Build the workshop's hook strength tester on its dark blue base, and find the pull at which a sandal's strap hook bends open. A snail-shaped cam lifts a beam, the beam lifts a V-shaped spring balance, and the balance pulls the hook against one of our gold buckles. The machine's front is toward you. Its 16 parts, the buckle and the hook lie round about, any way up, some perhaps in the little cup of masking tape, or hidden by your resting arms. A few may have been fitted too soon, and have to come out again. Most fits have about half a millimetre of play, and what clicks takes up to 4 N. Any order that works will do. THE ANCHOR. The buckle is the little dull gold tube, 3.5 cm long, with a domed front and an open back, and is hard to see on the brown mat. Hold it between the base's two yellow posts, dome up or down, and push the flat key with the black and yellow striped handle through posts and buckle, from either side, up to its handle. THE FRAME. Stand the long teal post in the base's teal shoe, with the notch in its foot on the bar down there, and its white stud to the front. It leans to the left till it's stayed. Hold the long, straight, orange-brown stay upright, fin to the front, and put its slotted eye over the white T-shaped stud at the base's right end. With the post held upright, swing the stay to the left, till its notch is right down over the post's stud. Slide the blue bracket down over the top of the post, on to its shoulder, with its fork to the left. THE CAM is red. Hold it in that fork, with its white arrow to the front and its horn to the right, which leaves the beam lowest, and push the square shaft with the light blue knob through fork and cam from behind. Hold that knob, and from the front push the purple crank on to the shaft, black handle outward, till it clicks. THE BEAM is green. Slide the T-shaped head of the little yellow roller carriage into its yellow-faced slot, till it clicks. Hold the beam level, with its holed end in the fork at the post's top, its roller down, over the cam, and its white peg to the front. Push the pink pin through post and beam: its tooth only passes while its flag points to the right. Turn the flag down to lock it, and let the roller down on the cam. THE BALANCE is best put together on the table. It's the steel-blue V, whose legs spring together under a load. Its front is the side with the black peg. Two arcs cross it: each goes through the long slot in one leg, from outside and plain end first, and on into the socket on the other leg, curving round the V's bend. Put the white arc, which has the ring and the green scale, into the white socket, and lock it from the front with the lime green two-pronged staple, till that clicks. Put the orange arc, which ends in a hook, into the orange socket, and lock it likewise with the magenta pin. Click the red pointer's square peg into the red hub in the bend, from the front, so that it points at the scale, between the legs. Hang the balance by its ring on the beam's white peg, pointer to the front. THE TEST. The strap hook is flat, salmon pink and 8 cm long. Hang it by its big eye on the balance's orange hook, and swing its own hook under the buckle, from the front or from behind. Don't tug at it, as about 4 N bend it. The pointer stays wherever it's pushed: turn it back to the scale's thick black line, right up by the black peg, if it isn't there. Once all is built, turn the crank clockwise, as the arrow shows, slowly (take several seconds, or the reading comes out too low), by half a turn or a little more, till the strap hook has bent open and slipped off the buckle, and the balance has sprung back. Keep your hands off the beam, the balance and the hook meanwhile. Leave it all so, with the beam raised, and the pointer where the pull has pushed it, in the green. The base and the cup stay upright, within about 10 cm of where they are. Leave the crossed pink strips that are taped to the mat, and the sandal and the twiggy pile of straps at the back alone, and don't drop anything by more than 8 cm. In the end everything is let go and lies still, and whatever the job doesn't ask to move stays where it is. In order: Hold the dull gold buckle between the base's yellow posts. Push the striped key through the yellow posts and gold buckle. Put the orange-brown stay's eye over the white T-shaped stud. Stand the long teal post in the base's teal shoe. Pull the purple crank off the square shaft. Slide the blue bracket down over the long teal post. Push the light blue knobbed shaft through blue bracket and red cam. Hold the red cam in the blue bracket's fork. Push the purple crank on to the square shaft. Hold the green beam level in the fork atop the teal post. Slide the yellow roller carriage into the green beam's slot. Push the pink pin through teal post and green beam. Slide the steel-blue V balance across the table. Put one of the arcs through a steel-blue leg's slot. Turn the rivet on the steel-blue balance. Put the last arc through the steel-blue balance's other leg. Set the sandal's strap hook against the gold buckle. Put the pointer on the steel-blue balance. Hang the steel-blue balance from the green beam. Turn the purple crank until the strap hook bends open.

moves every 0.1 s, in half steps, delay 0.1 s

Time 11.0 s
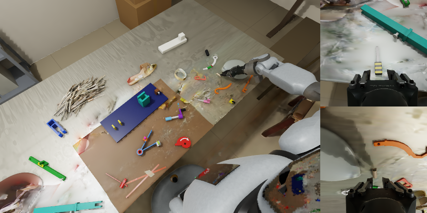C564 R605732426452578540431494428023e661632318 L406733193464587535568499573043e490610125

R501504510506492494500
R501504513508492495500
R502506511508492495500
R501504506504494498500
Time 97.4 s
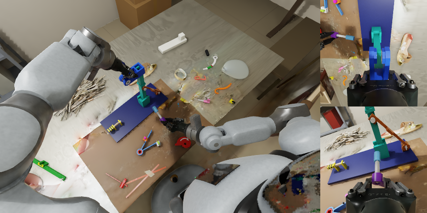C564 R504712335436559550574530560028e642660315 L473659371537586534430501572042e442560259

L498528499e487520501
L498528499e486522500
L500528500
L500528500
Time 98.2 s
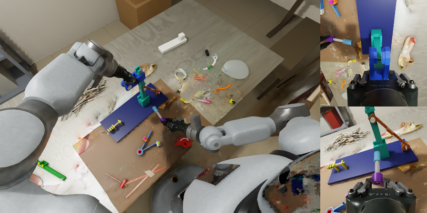C564 R504712335436559550574530560028e642660315 L473670371537586535430501572042e439567261

L498522499
L498518499
L500510500
L500510500
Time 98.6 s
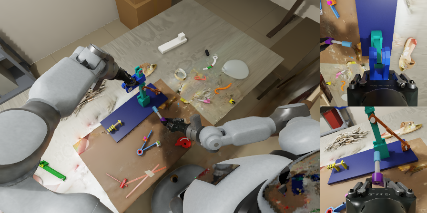C564 R504712335436559550574530560028e642660315 L473673371537586535430501572042e439569262

L500510500
L500514500
L500512500
L498512499e493514500
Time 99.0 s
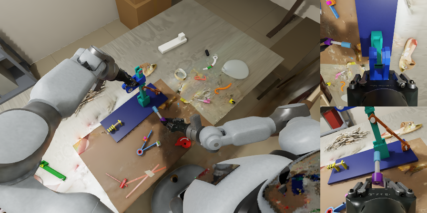C564 R504712335436559550574530560028e642660315 L473675371537586535430501572042e438570262

L500508500e494512498
hold
hold
hold
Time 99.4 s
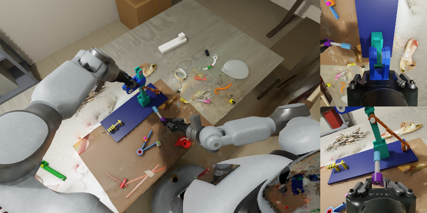C564 R504712335436559550574530560028e642660315 L473677371537586534431501572042e438571262

hold
L499502502
L499506502
L499510502
L500512500
L500510500
L500510500
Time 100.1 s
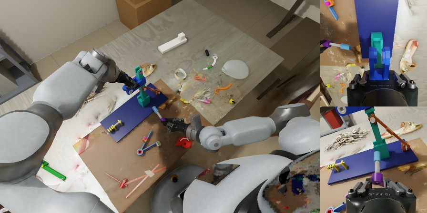C564 R504712335436559550574530560028e642660315 L473678371537586535430501572042e437572262

L500506500
hold
hold
hold
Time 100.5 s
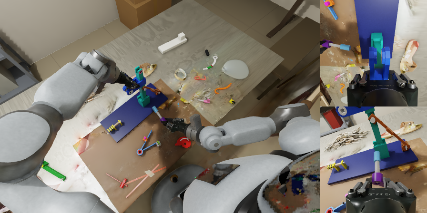C564 R504712335436559550574530560028e642660315 L473679371537586535430501572042e437573263

L500502500500500500514
L498502499500500500512
L498502499500500500511
hold
hold
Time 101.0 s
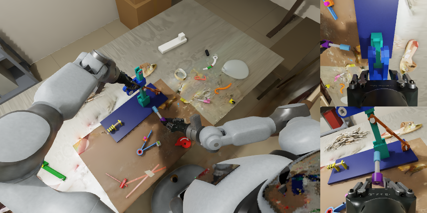C564 R504712335436559550574530560028e642660315 L473679371537586535430501572053e437572262

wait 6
L490474489
L480448480
L474432478
L479436477500498500500
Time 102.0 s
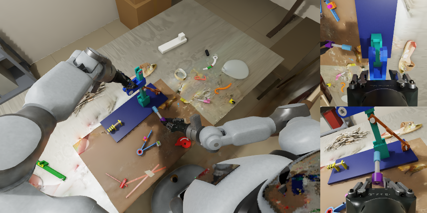C564 R504712335436559550574530560028e642660315 L470673369537586535430501572053e436569259

L489446476498490496500
L499450480498482492500
L512460482496474488500
L522466484495470485500
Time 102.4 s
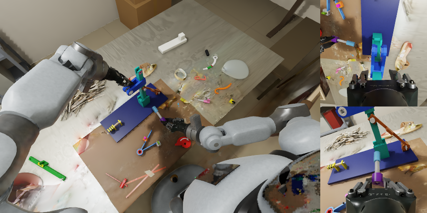C564 R504712335436559550574530560028e642660315 L467662365537585538423505564053e434564251

L531488482495468485494
L535504479495468485494e499482476
L542526472494468484492e501482484
L540538471494468487495
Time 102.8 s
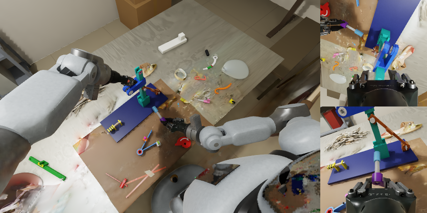C564 R504712335436559550574530560028e642660315 L472660362536582545411516542048e431563245

L543548466494468484494
L545548467494468484500
L546550470494468484494e493512500
L548554469494468484495e494516506
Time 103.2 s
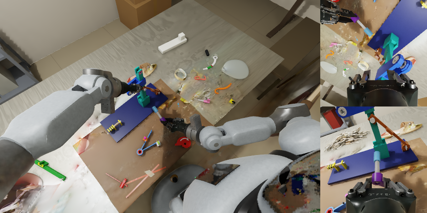C564 R504712335436559550574530560028e642660315 L478669358533579551405527518041e429565242

L542562468494468484494
L545564467492468483500
L543564470494468484500
L543564473494470484500
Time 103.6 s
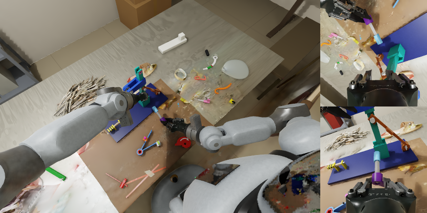C564 R504712335436559550574530560028e642660315 L485681353528578556408538492035e427570244

L531542477495482490500
L524540485497484491500
L519546493497478491500
L524558482494480491500
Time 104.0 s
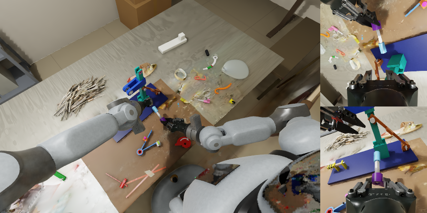C564 R504712335436559550574530560028e642660315 L489690351524577559414545476035e426577247

L521540490498486492500
L514532493498488492500
L512528493497490493500
L511520498498492496500
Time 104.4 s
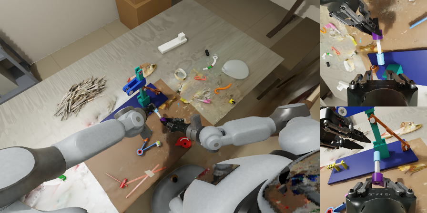C564 R504712335436559550574530560028e642660315 L492699348522577560420549466035e426583251

L508516498499494497500
L506512499499496497500
L506510499499496497500
L503508502499496497500
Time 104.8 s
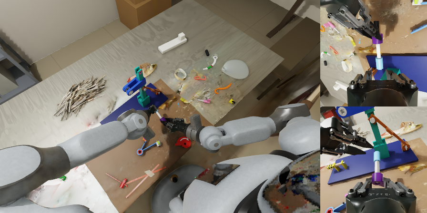C564 R504712335436559550574530560028e642660315 L493702348521577560423550462035e426587252

L504510500499496497500
L504510500501494498500
L507506500
L507502500
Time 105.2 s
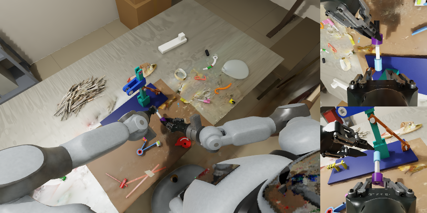C564 R504712335436559550574530560028e642660315 L493704348520577561425552459035e426589253

L504498500
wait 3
L505516510494498501500
L509534523491494503500
L506532528493494503500
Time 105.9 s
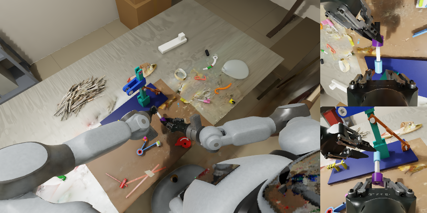C564 R504712335436559550574530560028e642660315 L494707349519579559425550457035e428590256

L501524524
L497514515
L500508507
L500502504500500500466
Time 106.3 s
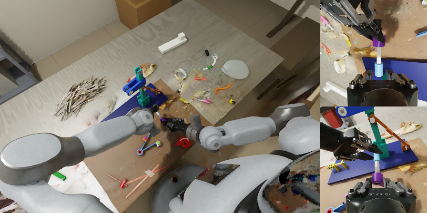C564 R504712335436559550574530560028e642660315 L495711352517580557425548454035e431592261

L499500502500500500466e506494506
L499500502500500500477
L501500503502500501481
L501500503502500501481
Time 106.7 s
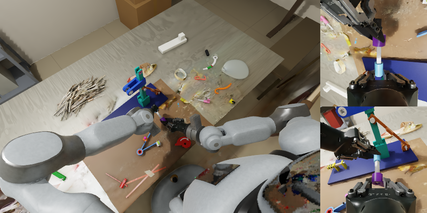C564 R504712335436559550574530560028e642660315 L495711352516580557426548454020e431592261

L500500500500500500481
L492498509
L486496517
L482494524
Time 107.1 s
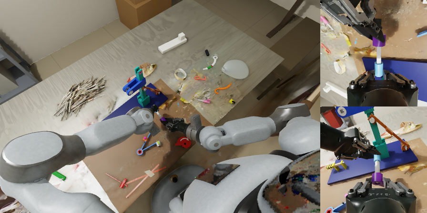C564 R504712335436559550574530560028e642660315 L495712353517580557425548454020e431592262

L478492526
L482494524
L490496512
L493498510
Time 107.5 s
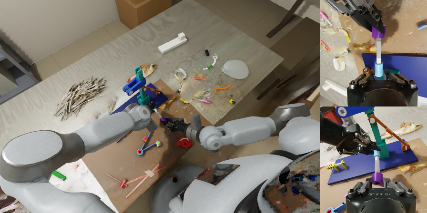C564 R504712335436559550574530560028e642660315 L492711356517580557425548454020e431592262

L493498510
L492496512e507488507
L492496512e507488507
L492498512
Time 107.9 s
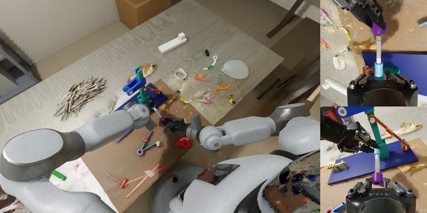C564 R504712335436559550574530560028e642660315 L491710358517580557426549454020e432591262

L493500507
L498500503
hold
hold
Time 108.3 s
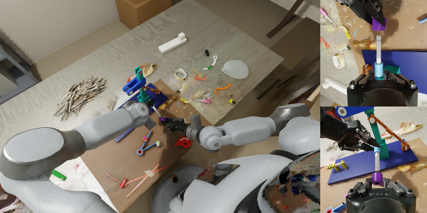C564 R504712335436559550574530560028e642660315 L490710359516580558425548454020e432590262

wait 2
R509504508505496492490 L472496489499500502490
R520510517513492484490 L444494476496498502490
R524510525516490482490 L430492469495498504490
R525514523516488482490 L436492466
R524514525517488480490 L435492468496498502490
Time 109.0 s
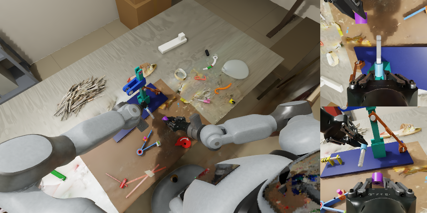C564 R508714337439561551573518566028e643658317 L480709355515582556425546453020e429587257

R524514525517490480490 L433494467495496504490
R524512525516490482490 L439492470495498504490
R527514525515490481490 L435492468
R527514525515490481490e508490503 L434492469496498502490
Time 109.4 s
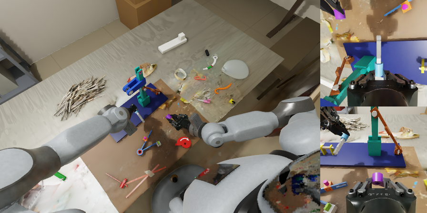C564 R513717341444563553568500573028e644655320 L467708349512583554425543450020e425583248

R526514526516490482490e509492501 L432488476493498503490
R529516526516490482490 L432482484492498505490
R528518523515490481490 L428478494494496506490
R524514522515490481490 L430478498494496506490e494492477
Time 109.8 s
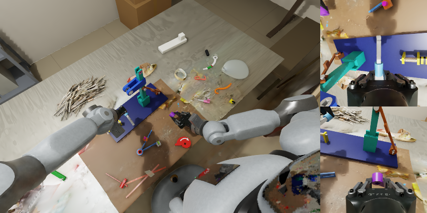C564 R518720346448564556562483577028e645652321 L454705344510586550424539448020e423580242

R524514525516488482490 L428474504493494507490e496492483
R524514525516490482490 L430470509493494507490
R529516526516490479490 L434464517493496507490
R525514523517488480490 L432464520490496508490
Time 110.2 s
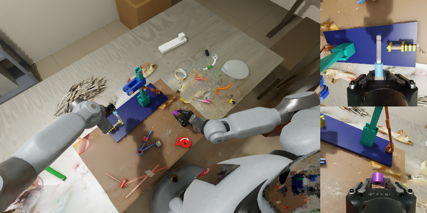C564 R523723350452565559552467579028e646650323 L440701344505589545424533443020e423577239

R526514526516490482490 L432464520490496508490
R525518523514490483490e495480523 L437462531492494509490
R525518523515490481490e493478526 L445458541490494508490
R525516523516490482490 L454458546490496508490
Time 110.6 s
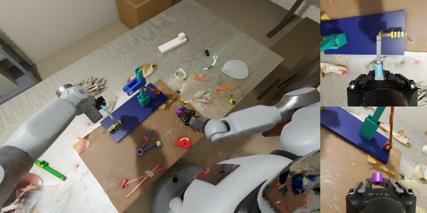C564 R528725354455564562541453578028e646647325 L429694348499593537425524439020e426574244

R515526517509494489490 L458454554491494511490
R510540511504498493490 L468456558489492510490
R505538508 L480464554493496507490
R503522502e490498512 L500474552494496506490
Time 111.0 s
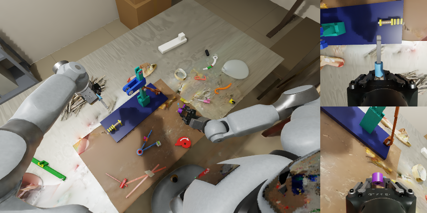C564 R531731357458563565534445576028e644646327 L423686359493595530426515435020e433572255

R502508501e492490516 L521482552491496506490
R500498504 L533484552494498506490
R500498504 L533486548497498505490
L537490545495496504490e530524543
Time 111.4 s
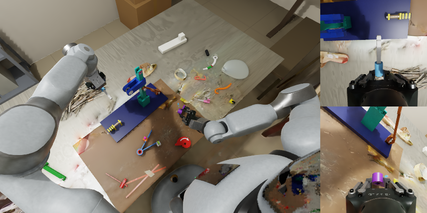C564 R531733356458564565534445576028e642646329 L428682368489596525427509433020e440573266

L548492548e530530543
Re492488516 L532494532
Re490486520 L518496524498498503490
L519496522
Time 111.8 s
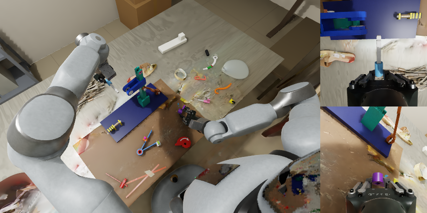C564 R531733357458563565534445576028e642645330 L435681376487596523427506431020e445576273

L527496525497500501490e515528521
L515496517e505530515
L514498516500498500490
Re489486517 L513498513
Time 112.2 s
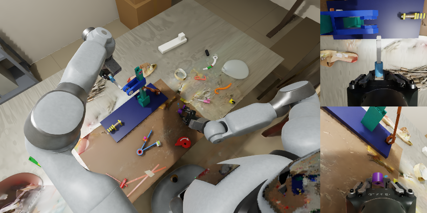C564 R531733357458563565534445576028e641644331 L439680380486597521428505431020e448580277

Re488486518 L510500511497500501490
L506500506e502522508
L505500508e497524505
L507500507
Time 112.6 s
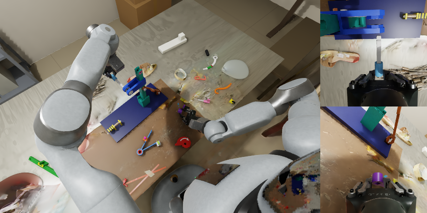C564 R531732357458563565534445576028e640643333 L441679382485597520428503431020e450582279

L506500506499498502490
Re489488517 L507500504
Re490488515 L505502503
Le492512497
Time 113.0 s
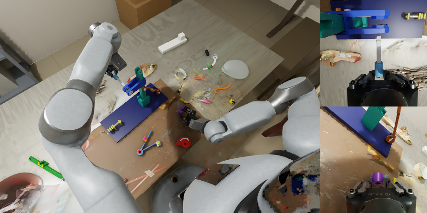C564 R531733357458563565534445576028e639642334 L443679383485597520428503431020e451584280

Le492512497
hold
hold
hold
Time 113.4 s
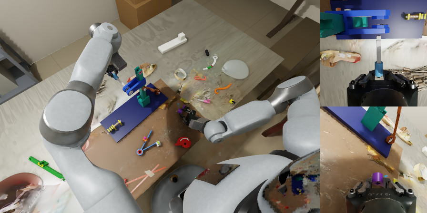C564 R531733357458563565534445576028e639642335 L443680383485597520428503431020e451585280

R500504500
R500510500
R502510501
R502510501
